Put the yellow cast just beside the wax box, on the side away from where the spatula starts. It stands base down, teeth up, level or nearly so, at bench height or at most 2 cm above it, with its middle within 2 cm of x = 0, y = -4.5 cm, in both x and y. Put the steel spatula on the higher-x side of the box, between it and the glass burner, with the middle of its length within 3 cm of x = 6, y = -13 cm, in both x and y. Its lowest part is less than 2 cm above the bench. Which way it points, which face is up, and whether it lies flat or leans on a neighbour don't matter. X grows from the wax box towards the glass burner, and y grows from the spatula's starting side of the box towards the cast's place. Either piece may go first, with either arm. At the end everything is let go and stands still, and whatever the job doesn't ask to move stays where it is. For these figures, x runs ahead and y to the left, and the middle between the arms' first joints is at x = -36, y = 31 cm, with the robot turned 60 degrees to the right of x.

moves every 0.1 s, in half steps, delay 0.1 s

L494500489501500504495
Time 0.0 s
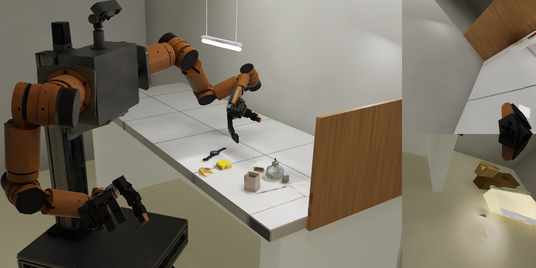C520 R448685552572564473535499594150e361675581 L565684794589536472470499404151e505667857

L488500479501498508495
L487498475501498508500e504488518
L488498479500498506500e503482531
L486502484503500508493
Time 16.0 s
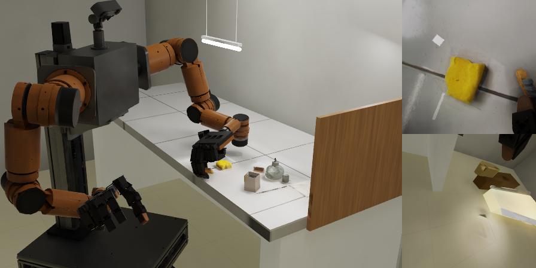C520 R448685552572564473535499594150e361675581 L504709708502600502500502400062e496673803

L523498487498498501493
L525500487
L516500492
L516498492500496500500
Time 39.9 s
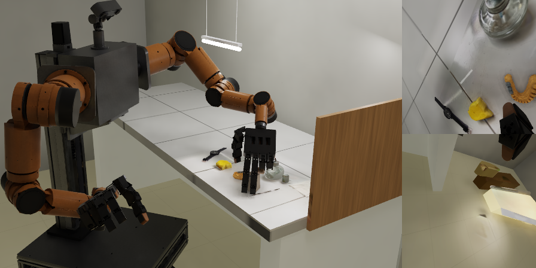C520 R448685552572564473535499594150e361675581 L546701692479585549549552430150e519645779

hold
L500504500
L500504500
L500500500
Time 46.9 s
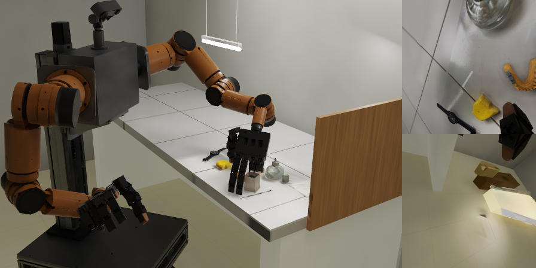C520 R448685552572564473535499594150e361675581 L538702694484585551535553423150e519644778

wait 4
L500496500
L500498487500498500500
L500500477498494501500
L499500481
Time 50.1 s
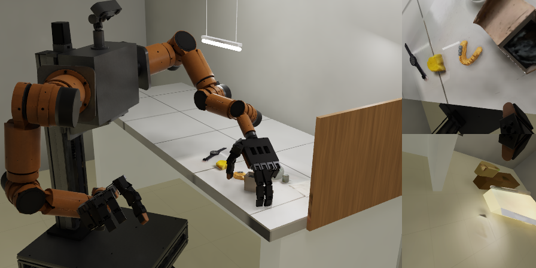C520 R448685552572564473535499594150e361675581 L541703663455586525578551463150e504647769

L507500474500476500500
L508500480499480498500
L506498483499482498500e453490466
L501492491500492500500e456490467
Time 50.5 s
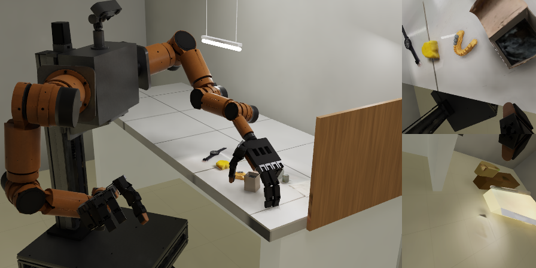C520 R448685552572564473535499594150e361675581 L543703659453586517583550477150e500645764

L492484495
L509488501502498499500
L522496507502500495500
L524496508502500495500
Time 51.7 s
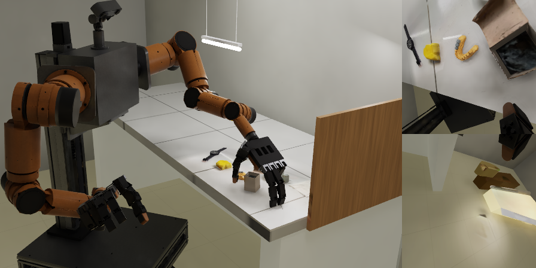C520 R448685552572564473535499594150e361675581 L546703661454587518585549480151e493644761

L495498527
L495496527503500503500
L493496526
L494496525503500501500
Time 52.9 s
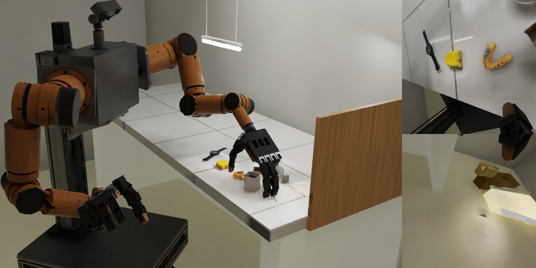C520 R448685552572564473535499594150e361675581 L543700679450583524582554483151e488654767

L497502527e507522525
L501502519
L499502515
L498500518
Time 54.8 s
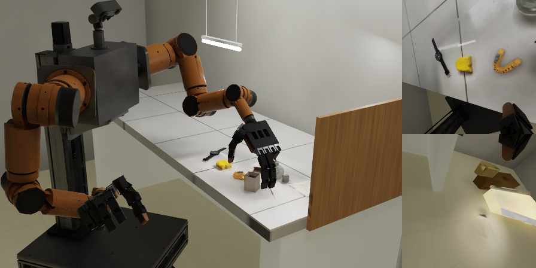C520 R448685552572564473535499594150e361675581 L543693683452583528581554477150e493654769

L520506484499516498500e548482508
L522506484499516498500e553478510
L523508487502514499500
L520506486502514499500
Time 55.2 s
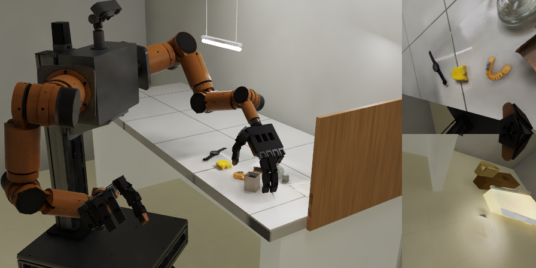C520 R448685552572564473535499594150e361675581 L547695680457584534578554468151e502650770

L520506484501516497500
L521506482502516499500
L520506484500514500500e540454494
L509510490498506501500e525478504
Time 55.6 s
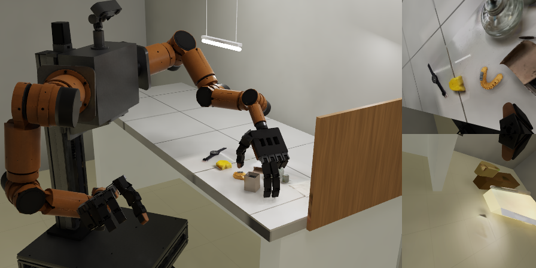C520 R448685552572564473535499594150e361675581 L552697676462584540574553460151e508643768

L504520501
L500518500
L500512500
L504506511500506500500
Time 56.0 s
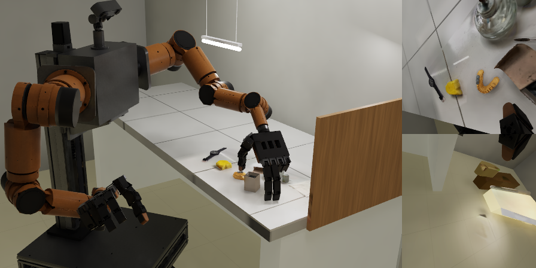C520 R448685552572564473535499594150e361675581 L553700676463584540574553458151e511641768

L510502522500512500500
L513500523500512500500
L506498523
L499500526
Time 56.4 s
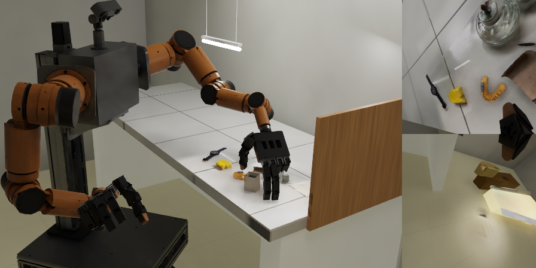C520 R448685552572564473535499594150e361675581 L554700680466584542571553453151e513641770

L498504529
L500502528
L500502528
L497502527
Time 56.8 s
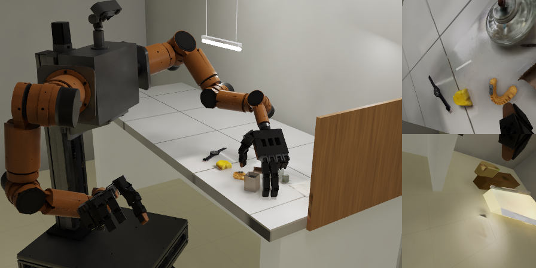C520 R448685552572564473535499594150e361675581 L554700685466584542571553453151e513647774

L497502527
L498502529
L500502528
L500502528
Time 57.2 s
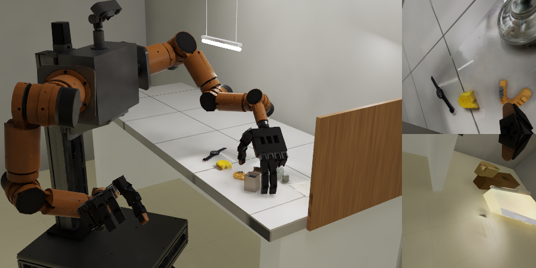C520 R448685552572564473535499594150e361675581 L554700691466584542571553453151e512651779

L499502526
L499502526
L500502517
L500502513
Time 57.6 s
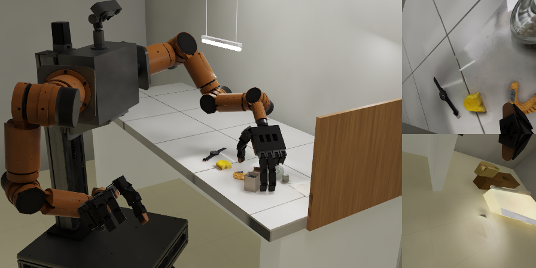C520 R448685552572564473535499594150e361675581 L553700696466584542571553453151e512655783

L498502513
L499502509
hold
L501490497
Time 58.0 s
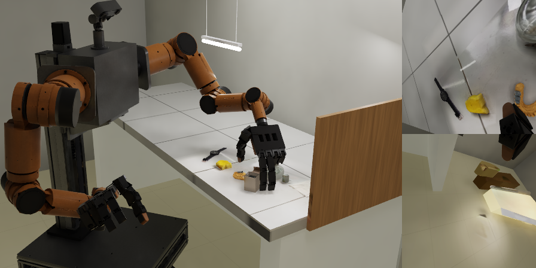C520 R448685552572564473535499594150e361675581 L553700698466584543571553453151e512656784

L500478494
L500460489
L501448485
L503466490
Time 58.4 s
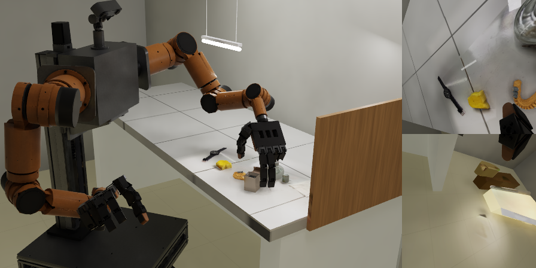C520 R448685552572564473535499594150e361675581 L553695697465584543570553453151e513654783

L501490497
hold
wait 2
L475482494
L450466491497500499500
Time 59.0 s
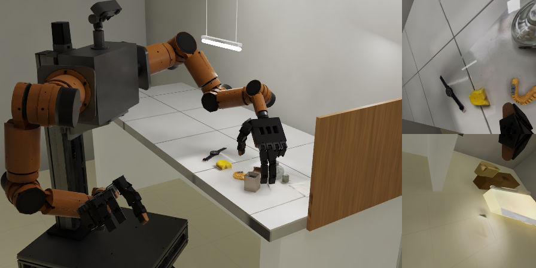C520 R448685552572564473535499594150e361675581 L552691696466584542571553453151e513653781

L438456489495502498500
L429452488493502498500
L427452486493502498500
L428452488
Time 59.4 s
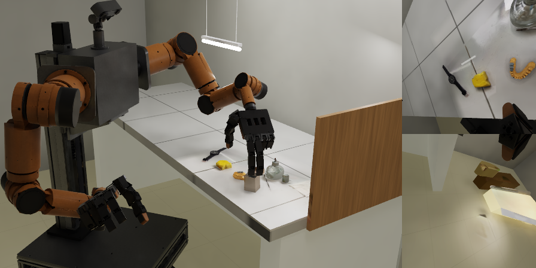C520 R448685552572564473535499594150e361675581 L538681693466586539571551450150e509655780

L441458490497502497500
L454466491495502498500e470504483
L475484496e478504487
L492496496
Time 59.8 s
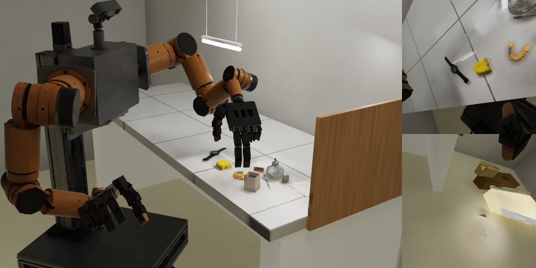C520 R448685552572564473535499594150e361675581 L527673692468587537571548448150e504656778

hold
hold
hold
hold
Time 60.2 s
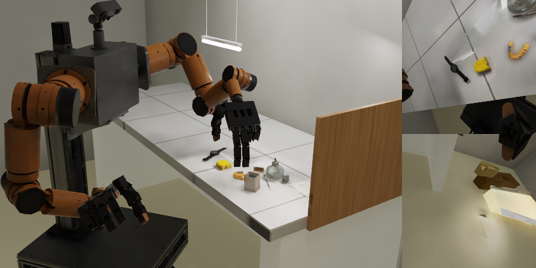C520 R448685552572564473535499594150e361675581 L527673691468587537571548448150e503657777

hold
hold
hold
hold
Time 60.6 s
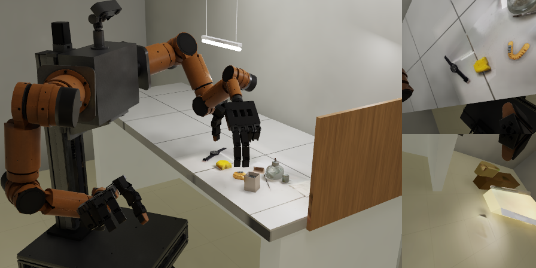C520 R448685552572564473535499594150e361675581 L526673691468587537571548448150e503657777

hold
hold
hold
hold
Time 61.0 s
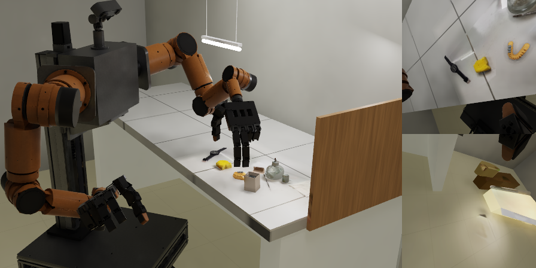C520 R448685552572564473535499594150e361675581 L526673691468587537571548448150e503657777

done
